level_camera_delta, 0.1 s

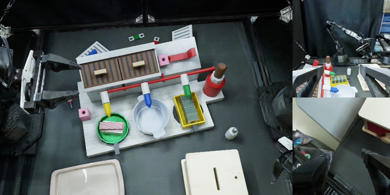R 333 657 49, -37 74 -57, -58 29 76, 47. L -175 496 279, 100 -3 4, 4 -1 -100, 63. Camera 805, -2 91 42, 100 2 0

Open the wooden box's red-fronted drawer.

R482514501512515493499 L500500500500500500500
